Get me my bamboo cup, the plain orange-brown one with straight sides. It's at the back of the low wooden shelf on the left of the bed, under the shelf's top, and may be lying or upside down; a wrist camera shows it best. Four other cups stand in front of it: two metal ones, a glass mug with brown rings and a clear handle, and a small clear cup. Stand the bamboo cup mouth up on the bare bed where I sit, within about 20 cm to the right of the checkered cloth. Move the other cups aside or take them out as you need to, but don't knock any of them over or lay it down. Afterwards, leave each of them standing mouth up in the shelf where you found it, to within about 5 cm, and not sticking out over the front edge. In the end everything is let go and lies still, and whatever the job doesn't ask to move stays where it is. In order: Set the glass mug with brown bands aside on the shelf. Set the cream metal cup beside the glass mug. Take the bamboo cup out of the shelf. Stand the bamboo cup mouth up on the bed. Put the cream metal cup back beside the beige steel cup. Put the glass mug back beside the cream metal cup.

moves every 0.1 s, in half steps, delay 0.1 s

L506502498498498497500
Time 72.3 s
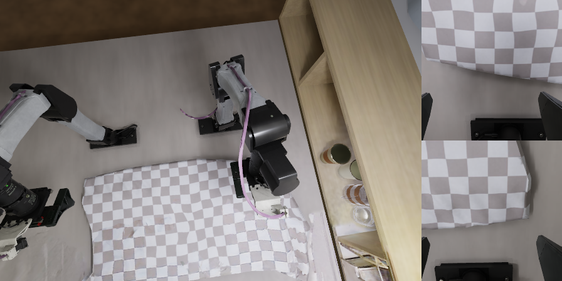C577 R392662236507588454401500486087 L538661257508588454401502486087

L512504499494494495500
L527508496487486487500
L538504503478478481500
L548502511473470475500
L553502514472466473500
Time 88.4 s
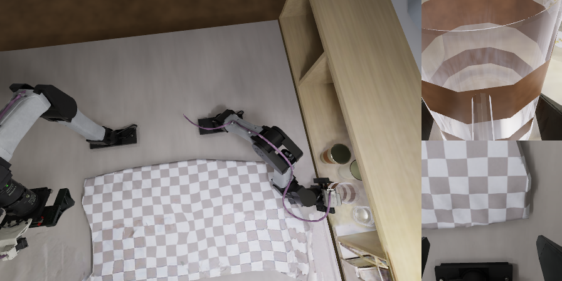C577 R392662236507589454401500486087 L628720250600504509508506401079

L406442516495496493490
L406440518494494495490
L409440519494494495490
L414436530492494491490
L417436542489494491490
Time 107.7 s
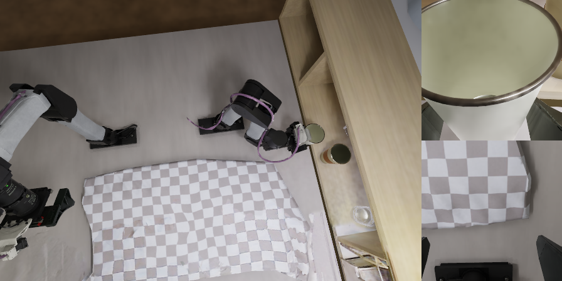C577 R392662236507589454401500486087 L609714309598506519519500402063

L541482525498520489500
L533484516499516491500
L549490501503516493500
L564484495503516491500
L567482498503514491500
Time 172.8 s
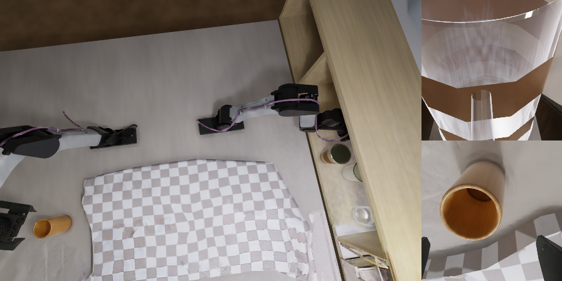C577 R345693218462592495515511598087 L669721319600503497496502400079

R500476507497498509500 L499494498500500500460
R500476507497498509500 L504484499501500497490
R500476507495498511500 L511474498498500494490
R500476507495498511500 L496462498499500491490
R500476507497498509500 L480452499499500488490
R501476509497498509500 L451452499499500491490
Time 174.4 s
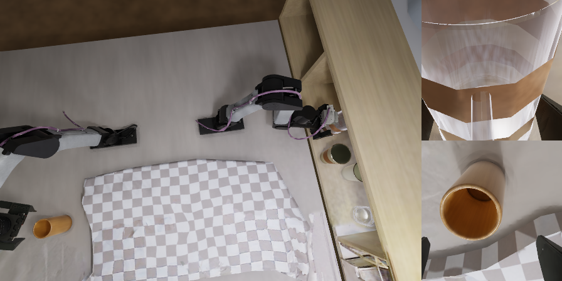C577 R345693218462592495515511598087 L633720320599510497496502400079

R500476507497498509500 L417442499498498487490
R500476507495498511500 L416442497498498487490
R500476507495498511500 L416444494498498487490
R500476507497498509500 L416446490498498487490
R500476507497498509500 L419450478498498487490
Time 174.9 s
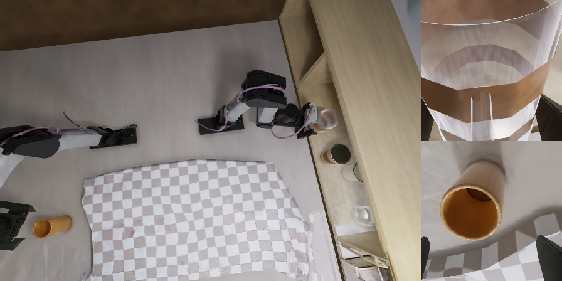C577 R345693218462592495515511598087 L615716319599511496495502400079

R500476507497498509500 L423454465497496485490
R500476507497498509500 L445460470498494487490
R500476507497498509500 L466464460497490488490
R500476507495498511500 L481466450495486486490
R500476507495498511500 L484472448494486487490
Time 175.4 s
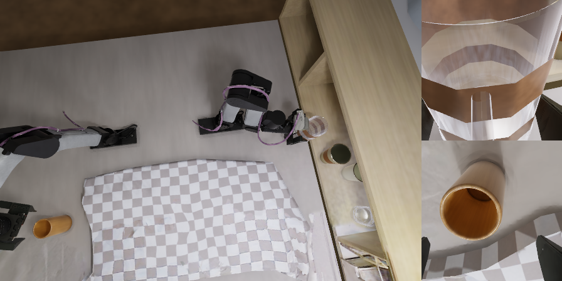C577 R345693218461592495515511598087 L607714308599509493493504400079

R500480507496498508500 L494474448492482488490
R499486506497498507500 L504480449493478490490
R499488506499498506500 L512474436492480488490
R499490506499498506500 L513472462489480488490
R499488506497498507500 L511472463489480488490
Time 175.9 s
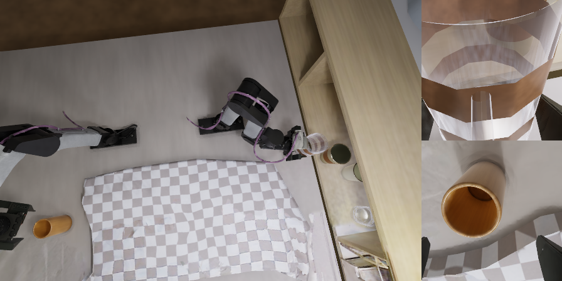C577 R345692218461592494514512598087 L607714292600507497496506400079

R499488506497498507500 L511476452488480489490
R499490506499500506500 L511476427488484489490
R499488506497500507500 L508474451488486489490
R499488506497500507500 L507478457489484491490
R499488506497500507500 L507482449490482492490
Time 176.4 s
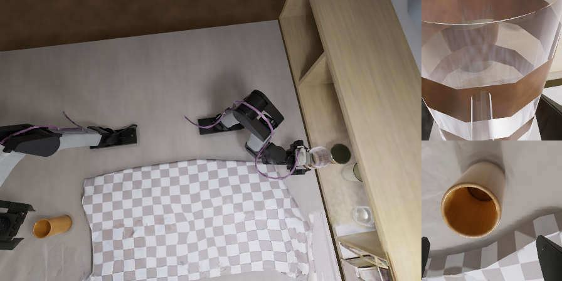C577 R345692218460592494514512598087 L608713281600503501501504400079

R499488506497500507500 L508484427490486492490
R501488504497500507500 L503482447490488492490
R501488504497500507500 L503484452491488494490
R501488504497500507500 L504486446491486494490
R499488506 L507486425491488494490
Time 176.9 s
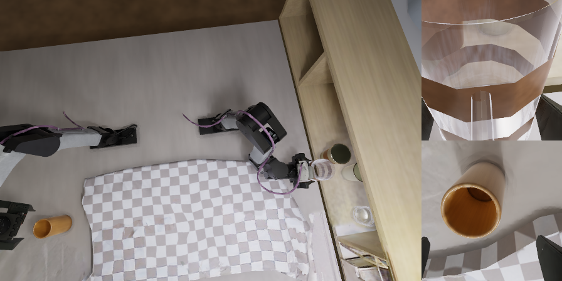C577 R345692218460591494514512598087 L611713265600501506506502400079

R499488506 L502484446492490496490
R499488503 L509484450492488496490
R499492503 L520484448491486494490
R499492503 L520486445491490494490
R499492503 L532488451494492495490
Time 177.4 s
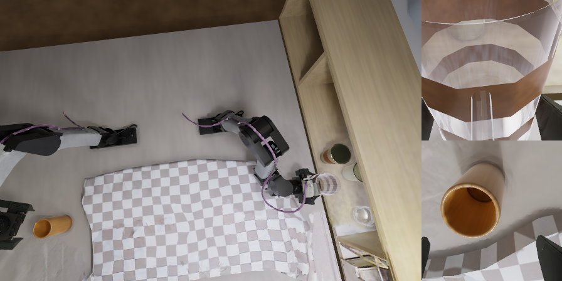C577 R345691218459591494513512598087 L615714253600500509509501400079

R499492503 L550486456495492496490
R499492503 L543486471495494496490
R499492503 L553484485494496495490
R499492503 L569484499495496496490
R500496500 L573486501497498495490
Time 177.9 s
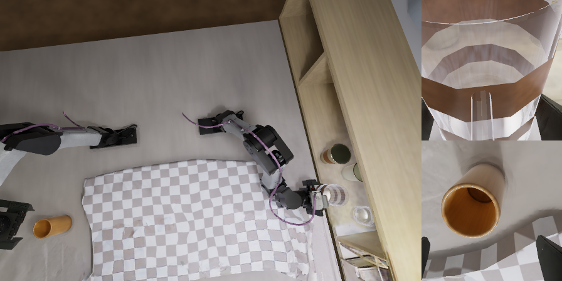C577 R345690219458591493513513598087 L624715248599500512512502401079

L575484497494500495490
L580482489495502496490
L574480488495504496490
L578478490493504493490
L578478490493504493490
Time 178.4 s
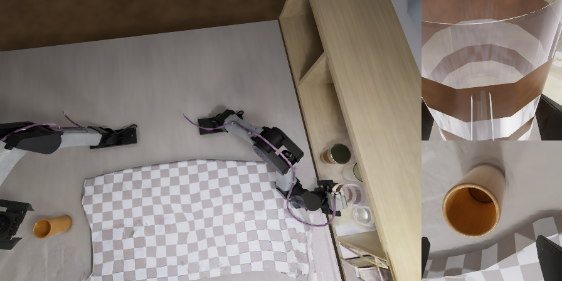C577 R345690219457590493513514598087 L639716248599501514514504401079

L573480489494504495490
L548478492493504493490
L539480490493502493490
L536484490494502495490
L536488492497502495490
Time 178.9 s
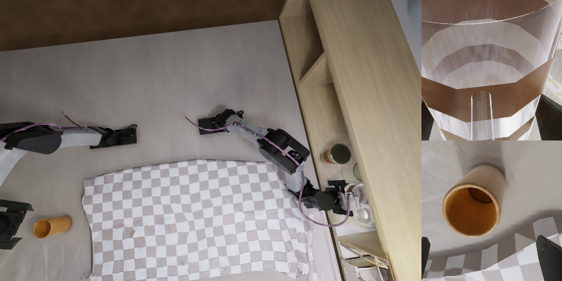C577 R345690219457590493513514598087 L649718247599502513512505401079

L528484498494500495490
L519486499494500495490
L515486497494500495490
L511488495494500495490
L511492498497500495490
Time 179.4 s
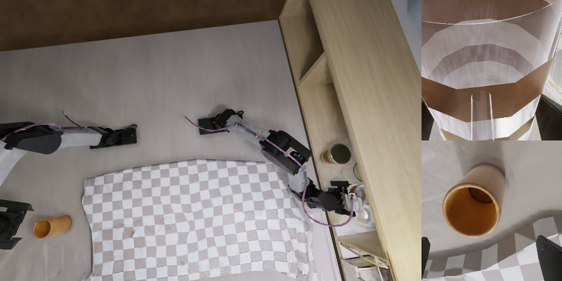C577 R345690219457590493513514598087 L652720247599503512512506401079

L509494499
L510500500
L508504502499500498490
L507504503
L507502503
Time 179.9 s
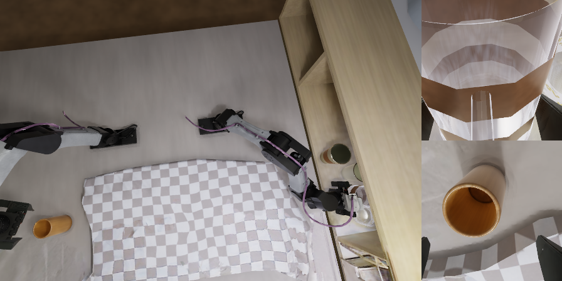C577 R345690219457590493513514598087 L653720247599502512512505401079

L506502501
L505502504
L505502504
L504504502
L505502504
L505502504
L504502502
L505504504
L505504504
L505504504
L504502502
L505502504499498498514
L504502502499498498509
L504504502499498498508
L502506503
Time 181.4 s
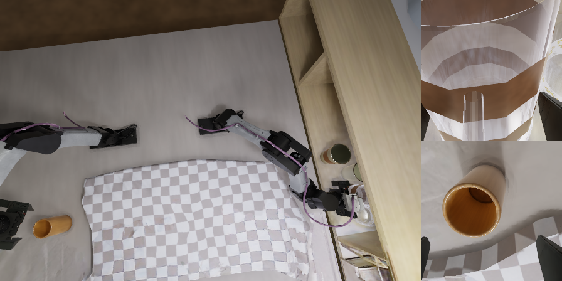C577 R345690219457590493513514598087 L653720247599502512512505401087

L501508504
L501508504
L492502503
L484498501
L457488498
L432480496
L409472492
L399450484
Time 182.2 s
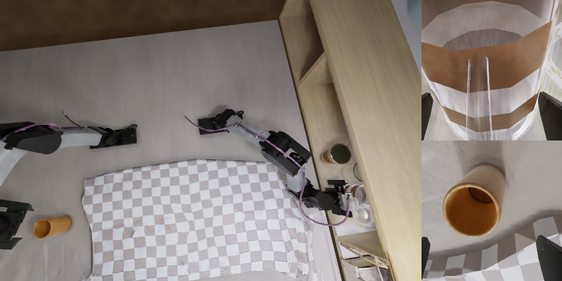C577 R345690219457590493513514598087 L647723247599504511511508401087

L403444486494498495500
L408444500495496496500
L407448510498494497500
L413446511497492495500
L408430517495494493500
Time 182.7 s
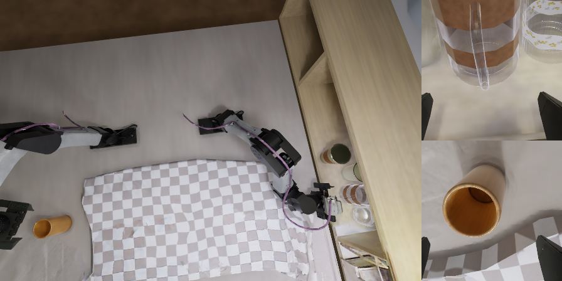C577 R345690219457590493513514598087 L628715244600502510510507401087

L402416526497494492500
L398398536496494491500
L399388540498494489500
L403394542499494491500
L408404543500494493500
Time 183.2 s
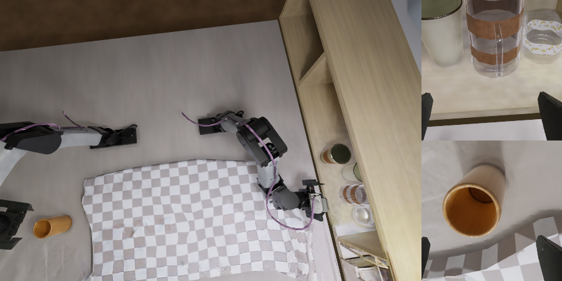C577 R345690219457590493513514598087 L611698247599495509510503401087

L427432538502494496500
L445454533503494498500
L465478526504494499500
L476492521504496502500
L482496517
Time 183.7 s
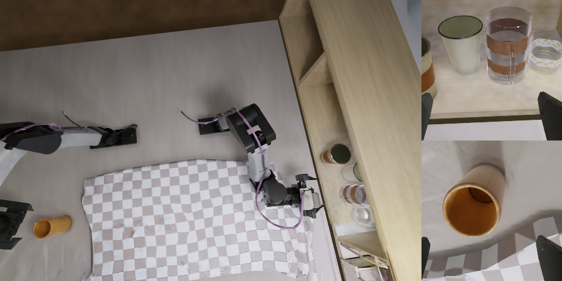C577 R345690219457590493513514598087 L603688250599492512512504401087

L483494514
L485494513
L485494513
L485494513
L483494511
L483494511
L485494513
L483494511
L483494511
L483494511
L483494511
L483494511
L487494509
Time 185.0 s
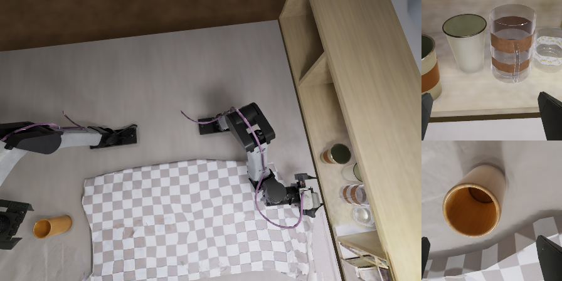C577 R345690219457590493513514598087 L602688251599493512512504401087

L492498506
L497502502
hold
hold
hold
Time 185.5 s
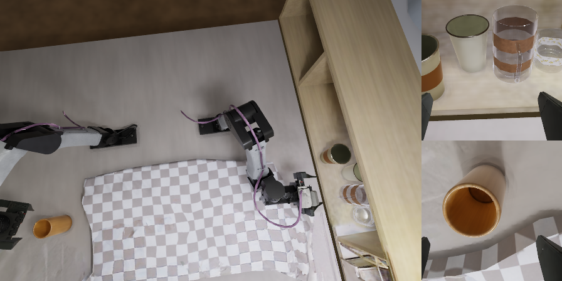C577 R345690219457590493513514598087 L602687252599493513513504401087

hold
hold
hold
hold
hold
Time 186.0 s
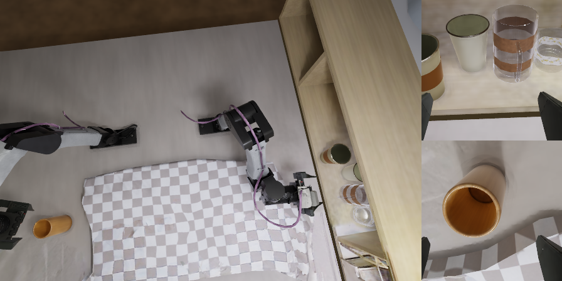C577 R345690219457590493513514598087 L601687252599493513513504401087

done
